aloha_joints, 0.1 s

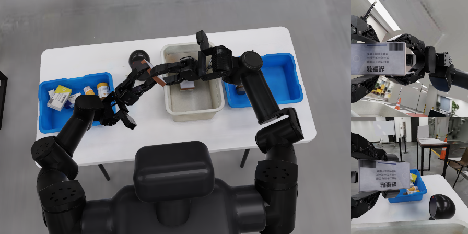R joints -44 -23 29 -68 -140 68 -43, 493 18 291, 10 88 -46, -5 -46 -89, 61. L joints -43 27 -61 -47 -49 -50 54, 530 33 281, 46 -79 40, -3 -47 -88, 62. Camera -43 -14 1296, 35 -2 -94, -10 -100 -2
[-0.742, 0.479, -1.057, -0.816, -0.863, -0.868, 0.950, 0.59, -0.763, -0.401, 0.503, -1.190, -2.441, 1.184, -0.753, 0.59]

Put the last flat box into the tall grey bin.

[-0.747, 0.475, -1.060, -0.807, -0.873, -0.869, 0.963, 0.75, -0.763, -0.401, 0.502, -1.188, -2.440, 1.183, -0.754, 0.19]
